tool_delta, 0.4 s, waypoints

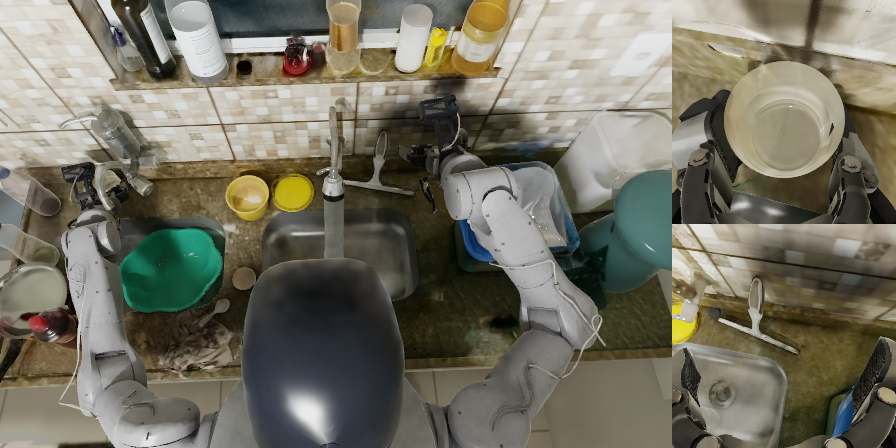R 193 796 533, -18 58 80, 98 1 21, 121. L -601 1049 569, -23 48 85, 96 0 27, 65. Camera 1247, 0 92 40, 100 0 0

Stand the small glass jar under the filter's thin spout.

L481497532503498498484
